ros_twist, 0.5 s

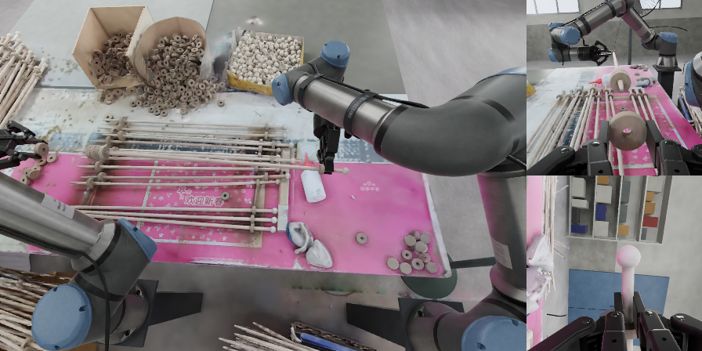R 376 -128 169, -100 1 0, 0 -12 99, 10. L 364 627 232, -1 -99 -15, -100 2 -3, 34. Camera 71 4 748, 43 6 -90, 7 -100 -4

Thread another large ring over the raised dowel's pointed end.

right_twist: {linear: {x: 0.000, y: 0.000, z: 0.000}, angular: {x: 0.00, y: 0.00, z: 0.00}}
right_gripper: {position: 0.000}
left_twist: {linear: {x: -0.001, y: -0.039, z: 0.000}, angular: {x: -0.04, y: 0.02, z: 0.03}}
left_gripper: {position: 0.000}
